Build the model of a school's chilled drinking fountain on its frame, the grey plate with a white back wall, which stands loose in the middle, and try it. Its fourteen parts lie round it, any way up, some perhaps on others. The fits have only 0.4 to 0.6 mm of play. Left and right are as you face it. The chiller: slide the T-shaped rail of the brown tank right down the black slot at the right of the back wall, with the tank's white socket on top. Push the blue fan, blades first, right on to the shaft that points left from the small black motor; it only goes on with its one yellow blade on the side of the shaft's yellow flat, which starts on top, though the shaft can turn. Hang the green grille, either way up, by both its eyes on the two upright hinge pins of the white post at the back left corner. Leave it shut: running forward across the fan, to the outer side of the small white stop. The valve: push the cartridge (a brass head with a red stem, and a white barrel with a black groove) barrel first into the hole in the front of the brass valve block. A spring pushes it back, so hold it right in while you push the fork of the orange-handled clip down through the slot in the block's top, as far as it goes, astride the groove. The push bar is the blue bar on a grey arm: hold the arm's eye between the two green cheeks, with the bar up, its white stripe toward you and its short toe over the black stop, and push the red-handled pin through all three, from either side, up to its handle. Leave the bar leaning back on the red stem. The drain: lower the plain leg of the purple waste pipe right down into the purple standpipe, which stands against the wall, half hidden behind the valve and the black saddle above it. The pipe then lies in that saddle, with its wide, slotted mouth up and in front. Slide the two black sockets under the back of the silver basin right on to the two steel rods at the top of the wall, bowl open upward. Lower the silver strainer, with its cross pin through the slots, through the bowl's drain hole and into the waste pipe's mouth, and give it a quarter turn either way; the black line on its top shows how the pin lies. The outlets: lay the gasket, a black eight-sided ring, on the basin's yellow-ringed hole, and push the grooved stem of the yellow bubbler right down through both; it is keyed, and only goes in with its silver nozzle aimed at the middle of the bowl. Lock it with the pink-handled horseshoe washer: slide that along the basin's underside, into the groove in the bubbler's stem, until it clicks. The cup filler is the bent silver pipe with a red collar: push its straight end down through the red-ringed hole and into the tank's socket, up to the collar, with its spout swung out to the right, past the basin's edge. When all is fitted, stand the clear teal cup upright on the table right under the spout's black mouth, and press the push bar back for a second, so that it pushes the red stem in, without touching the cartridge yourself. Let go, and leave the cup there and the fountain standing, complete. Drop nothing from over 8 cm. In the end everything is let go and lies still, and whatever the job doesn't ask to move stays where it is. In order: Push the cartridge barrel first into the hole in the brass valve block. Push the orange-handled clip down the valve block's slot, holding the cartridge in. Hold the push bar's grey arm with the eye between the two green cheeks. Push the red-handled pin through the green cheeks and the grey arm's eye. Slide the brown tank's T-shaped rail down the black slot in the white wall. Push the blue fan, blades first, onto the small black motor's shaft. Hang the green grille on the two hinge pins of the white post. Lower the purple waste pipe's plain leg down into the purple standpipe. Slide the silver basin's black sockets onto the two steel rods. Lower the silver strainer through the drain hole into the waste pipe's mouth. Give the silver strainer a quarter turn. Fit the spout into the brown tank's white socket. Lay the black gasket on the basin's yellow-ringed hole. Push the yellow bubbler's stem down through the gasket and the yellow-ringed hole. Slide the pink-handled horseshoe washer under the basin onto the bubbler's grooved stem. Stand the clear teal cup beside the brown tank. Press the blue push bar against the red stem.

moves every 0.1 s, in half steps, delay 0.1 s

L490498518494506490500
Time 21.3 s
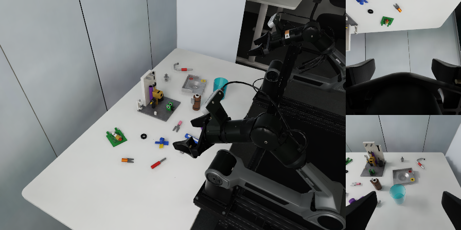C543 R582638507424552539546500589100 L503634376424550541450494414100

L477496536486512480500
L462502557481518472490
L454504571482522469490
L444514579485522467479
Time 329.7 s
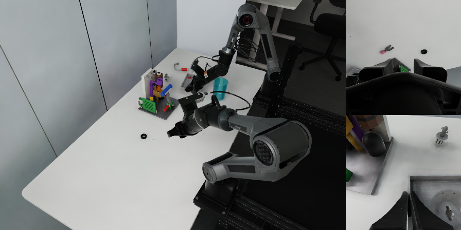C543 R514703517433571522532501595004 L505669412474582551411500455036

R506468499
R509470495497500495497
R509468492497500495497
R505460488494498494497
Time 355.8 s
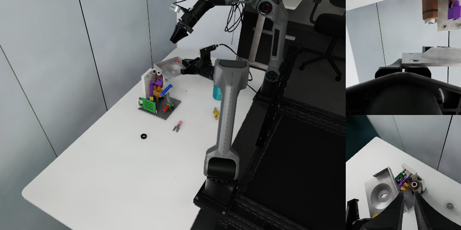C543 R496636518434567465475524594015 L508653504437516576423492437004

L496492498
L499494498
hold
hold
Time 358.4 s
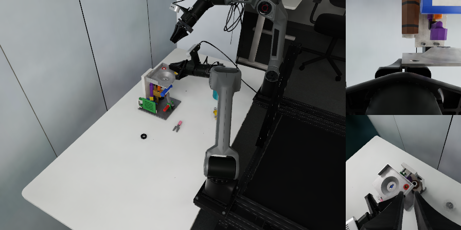C543 R496636518435568465475524594015 L493661506414517548451501413004

L500514507
L499512505
L498508504
L499504503
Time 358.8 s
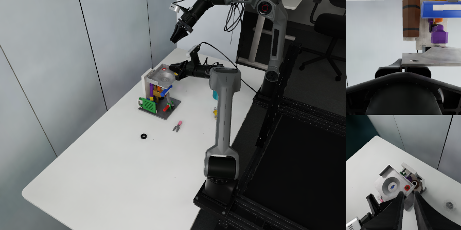C543 R496636518435568465475524594015 L493663507415518549450499413004

hold
hold
hold
hold
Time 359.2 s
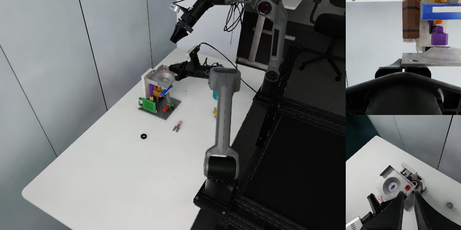C543 R496636518435568465475524594015 L493663507415519549450499413004

L498498501499500498497
L498500501501500497497
L494500501
L492500502
L492500502
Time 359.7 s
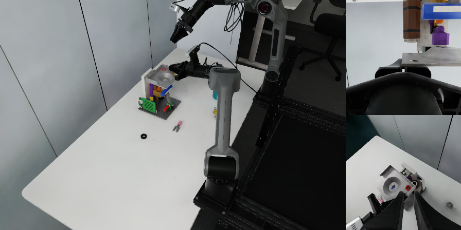C543 R496636518435568465475524594015 L493663507415519549450499414004

L496500500
hold
L499504498
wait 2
L497504499
L496502500
L496502500
L494502501
L492502502
L492502502
L489502504
L485502506
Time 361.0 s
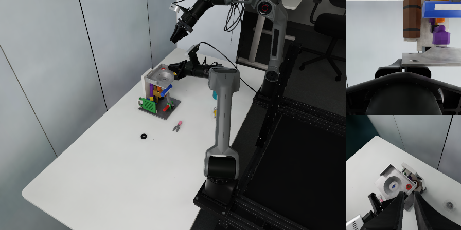C543 R496636518435568465475524594015 L492663508415519549450500413004

L485502506
L487502505
L486504504
L486502504
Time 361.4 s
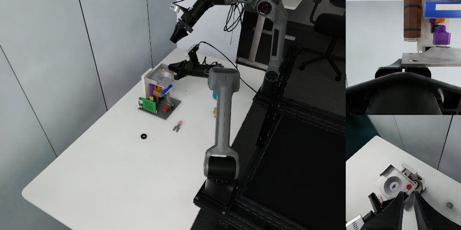C543 R496636518435568465475524594015 L492663508415519549450500413004

L486502504
L486502504
L486502504
L488502503
L486502504
L486502504
L488502503
L488502503
L488502503
L488502503
L499500498
L507498496
L513498495
L513498495
L517498490
L521496488499500498497
L522494487
L517490490
L518490492
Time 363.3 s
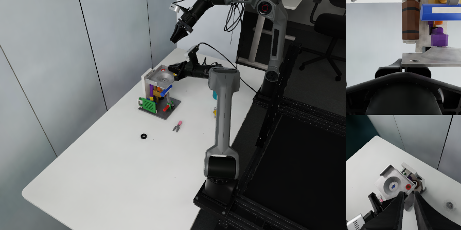C543 R496636518435568465475524594015 L492664507415520549450499413004

L513492495
L507494496
L503494498
L506494499
L508492498
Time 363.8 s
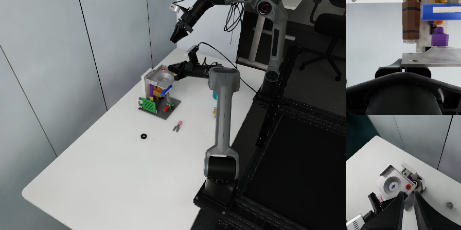C543 R496636518435568465475524594015 L492664507415520549450499413004

L510490497
L511492498
L512492497
L512492497
L510492497
L507492496
L505492497
L505494497
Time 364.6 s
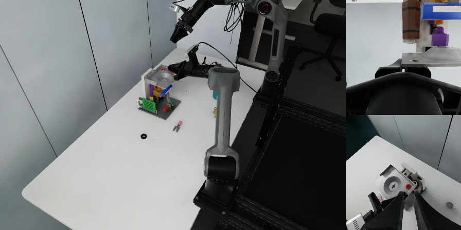C543 R496636518435568465475524594015 L492663507415520549450500413004

L501498497
hold
hold
hold
